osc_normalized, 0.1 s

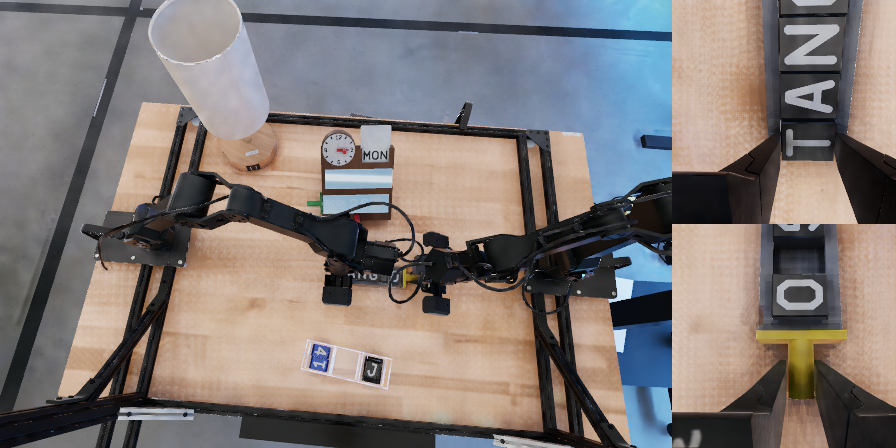R -44 -146 16, 1 50 -86, 100 -1 0, 14. L -43 33 25, 0 -1 -100, -100 1 0, 31. Camera -241 29 905, 34 2 -94, 7 -100 0

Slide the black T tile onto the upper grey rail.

[0.000, 0.000, 0.000, 0.000, 0.000, 0.000, 1.00, -0.001, -0.017, -0.001, 0.000, 0.000, 0.000, 1.00]
